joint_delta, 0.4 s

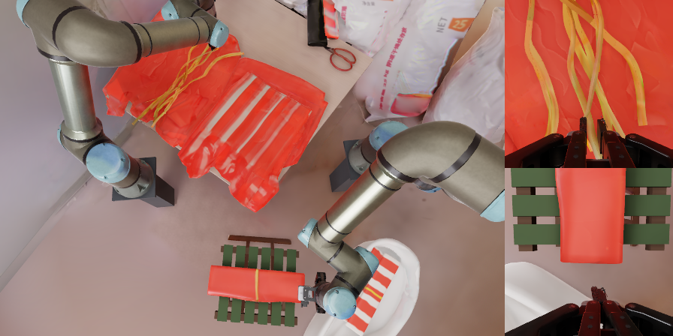R joints 225 -66 119 -145 -90 235, -455 -190 392, 0 0 -100, 99 -16 0, 1. L joints 46 -62 97 -125 -91 16, 535 118 474, 0 0 -100, 86 52 0, 14. Camera -316 18 1514, 28 -2 -96, -9 -100 -1

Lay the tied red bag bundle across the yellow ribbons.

R500500500500500500501 L487428499572500396511
